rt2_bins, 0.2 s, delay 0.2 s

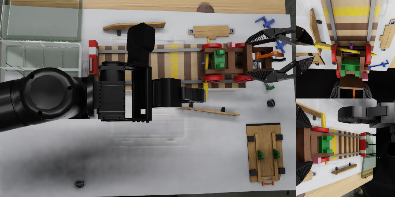R 421 -281 148, 0 80 -61, 100 0 0, 60. L 336 -165 127, 0 -78 -62, 0 -62 78, 21. Camera 295 -1 699, 7 -10 -99, -1 -100 9

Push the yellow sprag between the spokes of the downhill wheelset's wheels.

0 128 130 128 128 128 128 202 129 135 134 128 128 128 196
